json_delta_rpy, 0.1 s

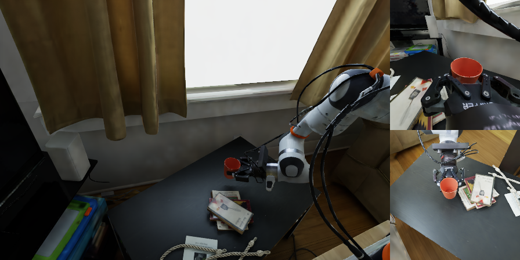R 591 -11 118, 62 73 -30, 76 -65 -1, 71. Camera 30 433 872, 72 -32 -62, -36 -93 6

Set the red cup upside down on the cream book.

{"arm": {"rotation": {"roll": 0.0, "pitch": 0.1, "yaw": 0.1}, "grip": 0.36}}
